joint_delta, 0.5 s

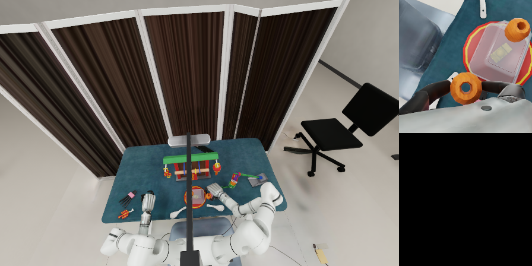R joints 44 -82 8 -113 -43 58 -46, 334 -78 114, -19 45 -87, 91 42 2, 39, tips 1 100 115, -9 131 138, -14 82 80, -29 82 69, -48 84 66. L joints -19 -97 9 -75 77 104 80, 352 371 142, 57 44 -69, 82 -38 43, 67, tips -2 83 125, 12 140 140, 14 82 76, 29 81 63, 47 85 58. Camera -106 -20 1255, 69 -2 -73, -7 -100 -4

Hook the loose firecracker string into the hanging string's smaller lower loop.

R612443546630570397526461t500500500i500500500 L519536461447428470459506t500500500i500500500m500500500
